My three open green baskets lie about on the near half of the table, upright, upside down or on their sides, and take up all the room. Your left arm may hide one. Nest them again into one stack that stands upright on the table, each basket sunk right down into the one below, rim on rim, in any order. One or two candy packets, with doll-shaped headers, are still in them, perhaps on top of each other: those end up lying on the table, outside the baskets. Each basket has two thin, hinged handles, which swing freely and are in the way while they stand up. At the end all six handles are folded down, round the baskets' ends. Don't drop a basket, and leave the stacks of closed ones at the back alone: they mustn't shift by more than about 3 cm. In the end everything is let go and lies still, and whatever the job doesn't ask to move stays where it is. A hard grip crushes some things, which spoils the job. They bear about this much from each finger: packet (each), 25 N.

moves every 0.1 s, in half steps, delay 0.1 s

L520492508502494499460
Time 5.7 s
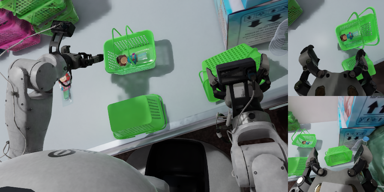C569 R510646306489527596599498512121e531620166 L392675332513584553597500476120e369636223

L540486513503486501460
L564480519504482500460
L575476522506482499460
L569480520505484497460
L564486519505486497460
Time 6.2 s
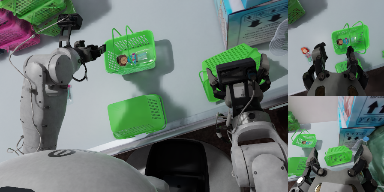C569 R510646306489527596599498512120e531620166 L402671336504582557600502491056e378637226

L557490518506486499460
L553490515506488499465
L544492511504490498480
L531496509504494498500
L524502508504494498500
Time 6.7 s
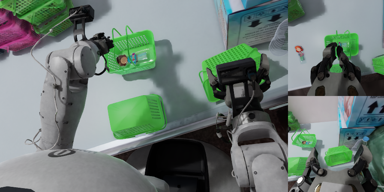C569 R510646306489527596599498512120e531620166 L414668339498579561600501503000e388637230

L519508506502494499500
L521508505502496499500
L516506505
L513506503502496499500
L511504503
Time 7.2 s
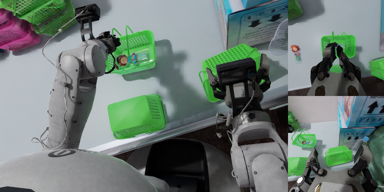C569 R510646306489527596599498512120e531620166 L418670341496578563600500507000e391637230

L513504503500498500500
L511504503501496502500
L511502503
L510502502
hold
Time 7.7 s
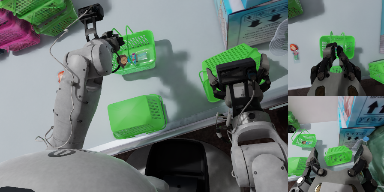C569 R510646306489527596599498512120e531620166 L420671341493577563599500510000e393637231

hold
hold
L503516501502500499500
L503536501
L500548496
L497544495
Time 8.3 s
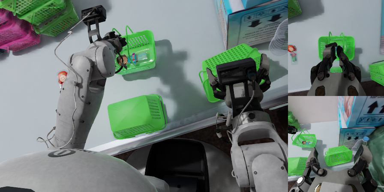C569 R510646306489527596599498512120e531620166 L421675342494576564600500510000e394637230

L498534496
L498528496e488502499
L498520496499500498530e488502502
L497516499500502500530
L497516499500500500540
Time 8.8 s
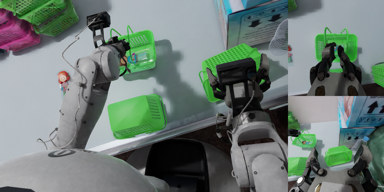C569 R510646306489527596599498512120e531620166 L421681342494577564600499510015e393637229

L496520497498500501531
L496522497498500501540
L497522499498500501532
L497516499498500501519
L499512498500500500531
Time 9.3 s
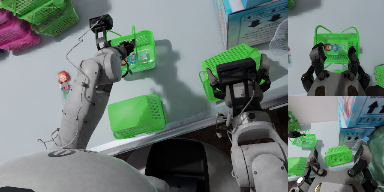C569 R510646306489527596599498512120e531620166 L420686341494577564600500510076e392637229

L500510500500500500526
L499514498500500500517
L499512498
L499512498499500498516e491500505
L501512497497500499515e489500506
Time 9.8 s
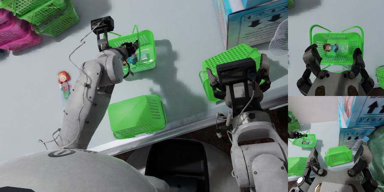C569 R510646306489527596599498512120e531620166 L421688341494577564600499510107e392637229

L496510500499500503510
L498506501
L497504499
hold
hold
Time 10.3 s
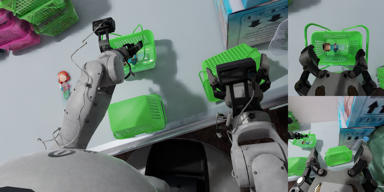C569 R510646306489527596599498512120e531620166 L421690341494577563600500510119e392637230

hold
hold
hold
hold
hold
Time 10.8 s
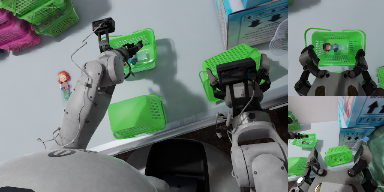C569 R510646306489527596599498512120e531620166 L420690341494577563600500510119e391637230

hold
hold
hold
hold
hold
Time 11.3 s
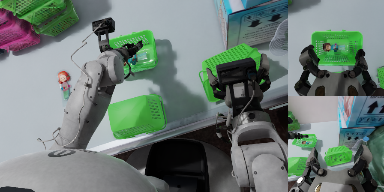C569 R510646306489527596599498512120e531620166 L420690341494577563600500510119e391637230

L500482500
L500464500
L501468502497508504460
L502480504493516508460
L497492504489524514460
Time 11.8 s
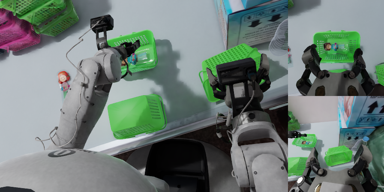C569 R510646306489527596599498512120e531620166 L421685341495579562600502506099e390637231

L498496505487530518479
L497500506487532518491
L497502506486532516500
L495502503486532516500
L497502504488532515500
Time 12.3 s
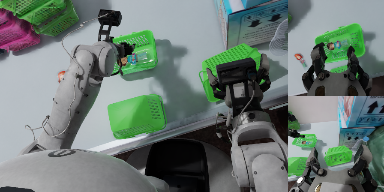C569 R510646306489527596599498512120e531620166 L420686341499585552596515477068e384635239

L497502504489534513500
L497504504487534514500
L493504504489532513500
L497502504488534511500
L495504503488534511500
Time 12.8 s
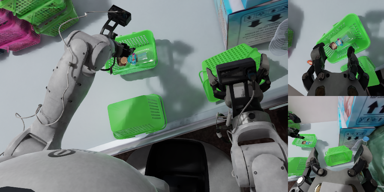C569 R510646306489527596599498512120e531620166 L421687341504591541582520447068e379633246

L496502505489534510500
L495504503489534510500
L495504503491536509500
L496504505491536509500
L494504505490534507500
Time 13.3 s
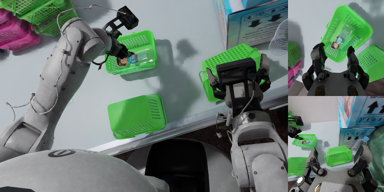C569 R510646306489527596599498512120e531620166 L420688341509595530559519421068e376629253

L496502505491536505500
L493502504491536505500e479474533
L495504503491536505500e476470537
L494502505494536505500
L494502505495536503500
